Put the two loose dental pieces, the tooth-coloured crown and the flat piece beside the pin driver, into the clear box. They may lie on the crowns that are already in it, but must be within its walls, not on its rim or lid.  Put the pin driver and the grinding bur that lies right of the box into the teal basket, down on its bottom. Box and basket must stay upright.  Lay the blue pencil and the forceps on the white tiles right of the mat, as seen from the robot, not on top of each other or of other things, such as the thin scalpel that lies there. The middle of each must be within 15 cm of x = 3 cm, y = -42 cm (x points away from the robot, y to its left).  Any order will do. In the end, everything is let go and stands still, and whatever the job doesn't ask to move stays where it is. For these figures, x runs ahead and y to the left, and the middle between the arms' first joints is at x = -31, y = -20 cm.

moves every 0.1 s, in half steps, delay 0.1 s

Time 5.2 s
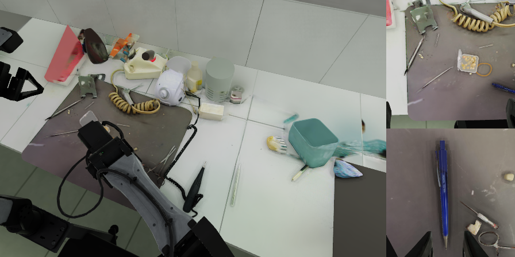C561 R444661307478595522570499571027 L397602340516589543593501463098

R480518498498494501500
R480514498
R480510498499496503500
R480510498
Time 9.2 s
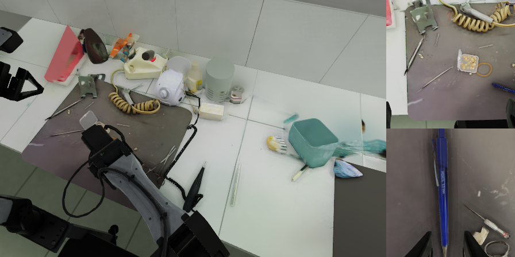C561 R444668307482597519570499572027 L397602340516589543593501463098

R479514502501498502500
R478512500501498502500
R479504502
R479504502502498504500
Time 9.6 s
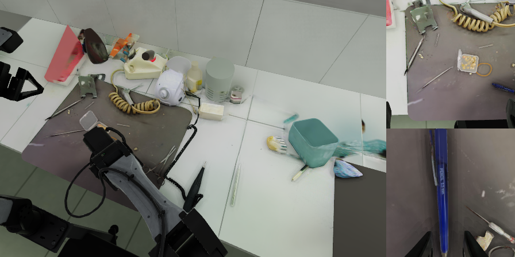C561 R445672306483597517569499572027 L397602340516589543593501463098

R479504502501498502500
R479504502
R481508502
R482508499
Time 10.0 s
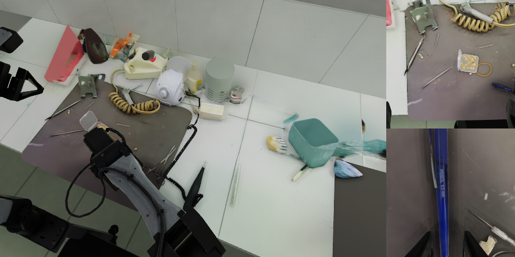C561 R444673307484597516569499572027 L397602340516589543593501463098

R482506499501498502500
R485514495
R485518495497498499500
R487518495
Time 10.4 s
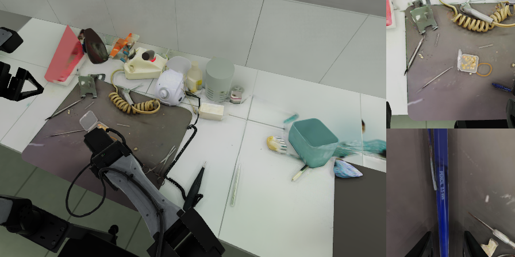C561 R444674307484597516569499572027 L397602340516589543593501463098

R485520495
R487520495498498501500
R500500500500500500500
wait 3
R497502499500500500495
R497502499500500500495
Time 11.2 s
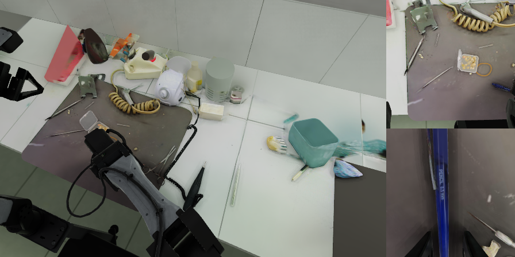C561 R444675307485598515569500572026 L397602340516589543593501463098

R497502499500500500493
R497502499500500500493
R497502499500500500493
R500500500500500500493
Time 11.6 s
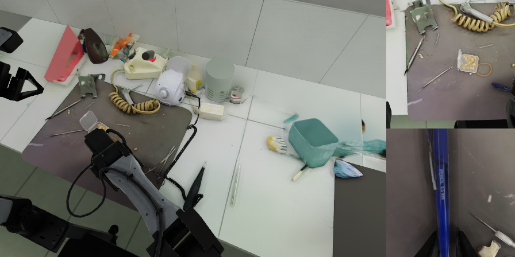C561 R444675307485598515569500572015 L397602340516589543593501463098

R500502500500500500494
R498500501500500500495
R499500498500500500495
R498500501500500500495
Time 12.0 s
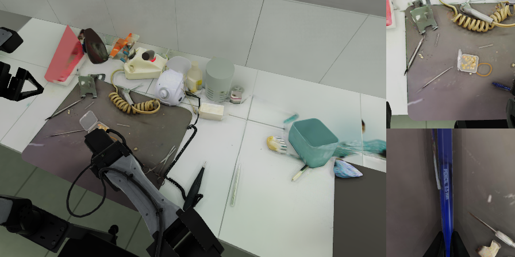C561 R444675307485598515569500572007 L397602340516589543593501463098

R500502500500500500495
R498500501500500500495
R499502498500500500506
R498500501
hold
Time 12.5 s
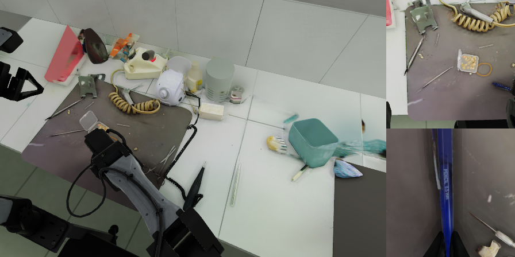C561 R444675307485598515569500572007 L397602340516589543593501463098

hold
R497476499
R498452501
R499410503
R497378512507504506500
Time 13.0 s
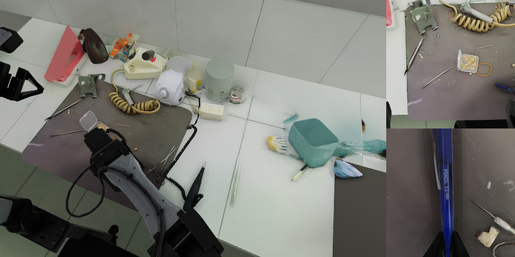C561 R446672305488598512569500572007 L397602340516589543593501463098

R532384508508518508500
R568402506510530509500
R595430492506538504500
R602428500509540505500
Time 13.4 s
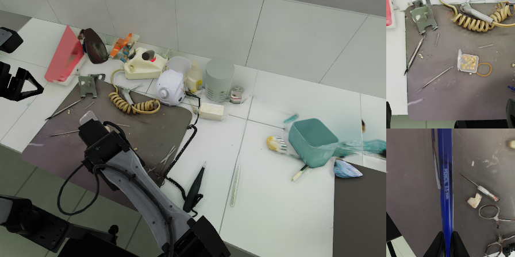C561 R451660302488599512573500568007 L397602340516589543593501463098

R597436504511540506500
R571454503509530505500
R569466499506530504500
R575472498506532504500
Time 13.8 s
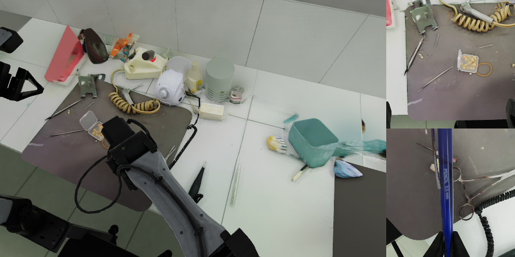C561 R465654301490598516584500555007 L397602340516589543593501463098

R591470494507538501500
R572464502510532502500
R571464503510532504500
R576472500510532504500
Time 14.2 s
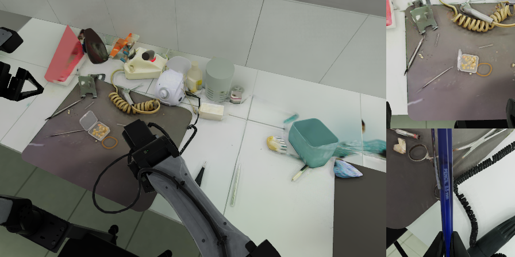C561 R477654299493598516591499542007 L397602340516589543593501463098

R593478493508536503500
R574474499508530503500
R572474500510530502500
R575476498510530502500
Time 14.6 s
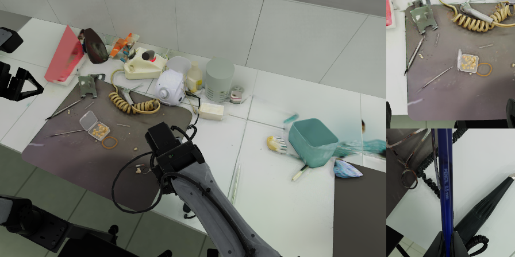C561 R489654297495598518596500528007 L397602340516589543593501463098

R593480493507536501500
R574478499509528501500
R571478498509528501500
R576482494509530501500
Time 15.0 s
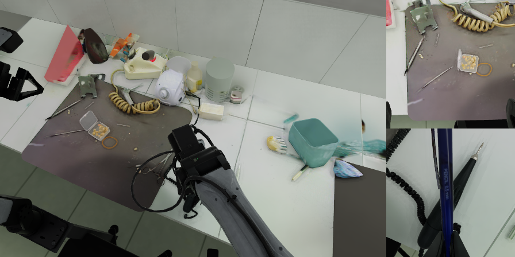C561 R501654296498598518599499514007 L397602340516589543593501463098

R590484492509536501500
R571480498509530501500
R571484498509528501500
R576490494509530501500
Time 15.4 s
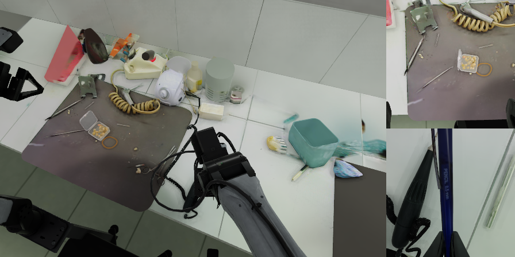C561 R512654294501598518600499499007 L397602340516589543593501463098

R593494489508534499500
R571488494508528499500
R569494494508526499500
R573502493508528499500
